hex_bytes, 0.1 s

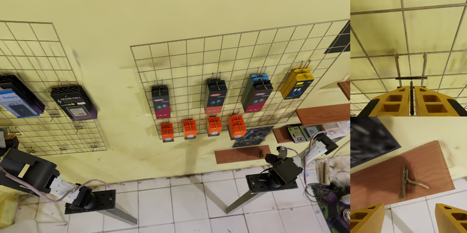R 597 1306 482, -17 72 67, 94 31 -10, 49. L -705 766 380, -16 37 91, 98 18 10, 3. Camera 1144, -2 85 52, 100 2 0

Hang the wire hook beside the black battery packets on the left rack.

7FF80480680880480377C8037FC803800800800FFF
